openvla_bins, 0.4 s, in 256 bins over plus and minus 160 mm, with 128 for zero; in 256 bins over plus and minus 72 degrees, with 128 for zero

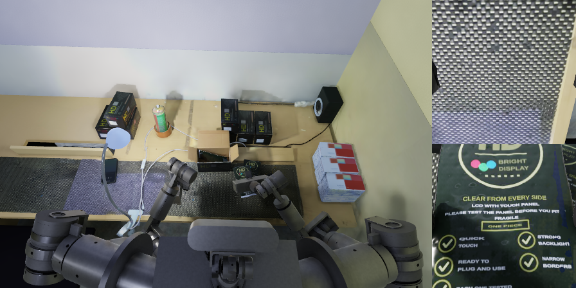R 154 184 1348, -10 -3 99, 98 -18 9, 89. L -181 252 1300, -2 57 82, -1 82 -57, 86. Camera 1313, 2 -57 -82

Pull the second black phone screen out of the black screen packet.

75 161 104 123 94 74 205 127 128 129 128 128 128 222
